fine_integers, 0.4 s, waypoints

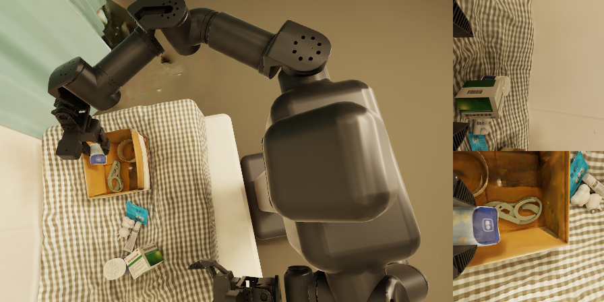R 604 -223 151, 15 31 -94, 99 -12 12, 45. L 366 229 177, 96 -15 -24, -15 -99 1, 94. Camera 208 31 953, -4 -22 -97, -99 17 0
60439,-22287,15056,-22030,-19995,-4919,4467,36645,22900,17720,23964,-1797,18657,9440

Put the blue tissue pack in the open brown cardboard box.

60142,-23982,11543,-21392,-20721,-4548,3092,36645,22900,17719,23964,-1797,18657,9440
